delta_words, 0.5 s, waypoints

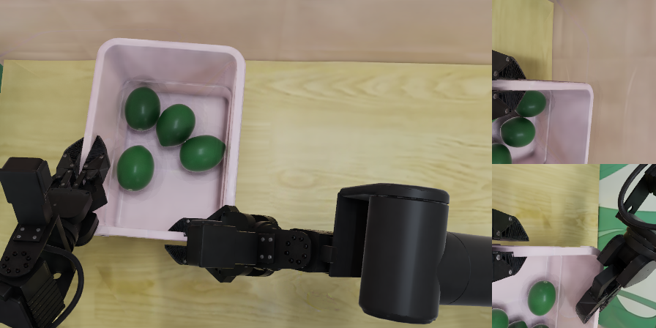R -92 812 81, -71 69 10, 6 -8 100, 13. L -215 815 206, 10 57 81, 99 -9 -6, 12. Camera 971, 0 98 22, 100 0 0

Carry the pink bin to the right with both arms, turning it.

R right 118 down 4 near 16 tipaway 1 cw 28 close 13 L right 193 away 28 tipaway 1 cw 28 close 12
